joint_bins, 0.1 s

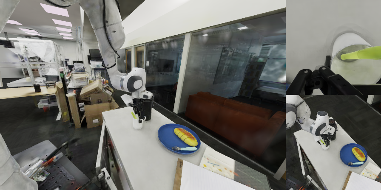R joints -5 31 0 -123 -1 155 30, 561 -48 61, 0 0 -100, 57 82 0, 73. Camera 57 -365 446, 82 47 -32, 51 -86 4

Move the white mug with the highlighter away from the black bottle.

128 122 128 126 128 124 128 93
